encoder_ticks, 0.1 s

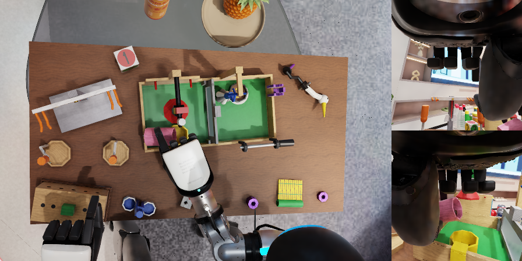R joints -59 -19 82 2 -74 67 -5, 260 129 238, 58 28 -76, -71 -27 -65, 40, tips -30 -69 207, -29 -125 216, -11 -72 124, 12 -75 124, 33 -86 130. L joints 12 20 22 10 71 -37 80, 141 257 346, 83 -25 -49, 51 1 86, 30, tips 3 80 199, 4 127 207, 10 76 122, 32 81 120, 54 87 122. Camera 314 189 1016, -4 -18 -98, 3 -98 18
1380,1830,2977,2071,1206,2806,1990,40,-30,-69,207,-29,-125,216,-11,-72,124,12,-75,124,33,-86,130,2181,2278,2302,2157,2857,1624,2961,30,3,80,199,4,127,207,10,76,122,32,81,120,54,87,122

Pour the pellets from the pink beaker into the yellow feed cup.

1436,1808,2893,2064,1322,2710,1812,0,-30,-69,207,-29,-125,216,-11,-72,124,12,-75,124,33,-86,130,2181,2278,2302,2157,2857,1624,2961,30,3,80,199,4,126,207,10,76,122,32,81,120,54,87,122
